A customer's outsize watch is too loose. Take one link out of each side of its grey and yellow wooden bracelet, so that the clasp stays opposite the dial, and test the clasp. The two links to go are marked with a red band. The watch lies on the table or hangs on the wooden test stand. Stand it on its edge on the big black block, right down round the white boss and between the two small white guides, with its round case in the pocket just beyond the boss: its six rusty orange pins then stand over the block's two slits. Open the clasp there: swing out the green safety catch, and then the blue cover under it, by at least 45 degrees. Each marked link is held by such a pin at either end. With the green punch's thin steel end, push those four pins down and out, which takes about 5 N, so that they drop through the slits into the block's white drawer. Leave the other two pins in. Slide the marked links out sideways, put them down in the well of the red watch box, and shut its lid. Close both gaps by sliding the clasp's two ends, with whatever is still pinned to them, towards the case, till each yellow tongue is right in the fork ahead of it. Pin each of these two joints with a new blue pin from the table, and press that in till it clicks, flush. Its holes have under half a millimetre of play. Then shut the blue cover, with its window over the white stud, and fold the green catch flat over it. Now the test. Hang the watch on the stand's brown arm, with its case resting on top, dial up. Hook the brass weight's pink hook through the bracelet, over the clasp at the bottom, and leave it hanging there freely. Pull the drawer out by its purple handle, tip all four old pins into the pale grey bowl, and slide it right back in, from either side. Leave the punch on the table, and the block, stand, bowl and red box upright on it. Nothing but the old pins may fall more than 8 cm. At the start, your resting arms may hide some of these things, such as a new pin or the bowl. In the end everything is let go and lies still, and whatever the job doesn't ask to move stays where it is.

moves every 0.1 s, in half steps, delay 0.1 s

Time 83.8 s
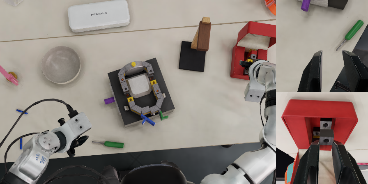C576 R586720321508590543401501516015e575664263 L462708270541587528556500417028e429653218

R495520505
R493526507
R493518507
R499508506
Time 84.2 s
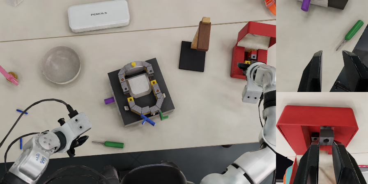C576 R585723321508590544401501516016e576666263 L462708270541587528556500417028e429653218

R500502502502500500514
R500502502502500500510
R498502502502500500506
hold
